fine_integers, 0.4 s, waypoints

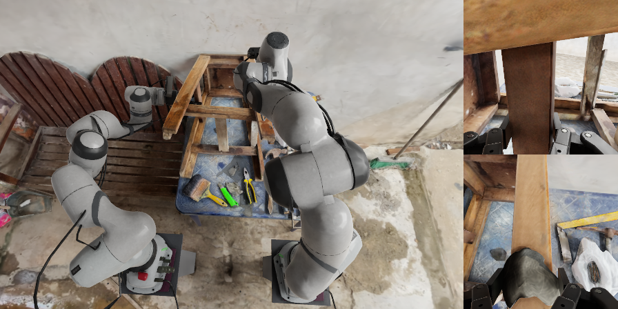R 683 -119 358, 25 8 -97, 12 -99 -5, 67. L 731 164 188, 9 -97 -21, -99 -11 12, 48. Camera -21 -47 1244, 40 3 -92, 5 -100 -1
68293,-11909,35832,-30418,-1782,-3882,6743,73115,16433,18813,14910,-12061,10829,4827

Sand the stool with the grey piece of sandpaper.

68511,-11816,35937,-30359,-2164,-3973,2738,73096,16237,18714,14911,-12055,10812,829
